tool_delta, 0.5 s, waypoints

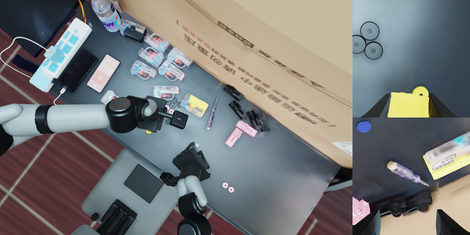R 51 719 -44, 20 78 59, -62 -37 70, 38. L -68 732 40, 16 95 -28, -31 -22 -93, 26. Camera 834, -1 100 8, 100 1 0

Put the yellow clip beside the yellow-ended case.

R400435545529534466501 L422502538521468538489
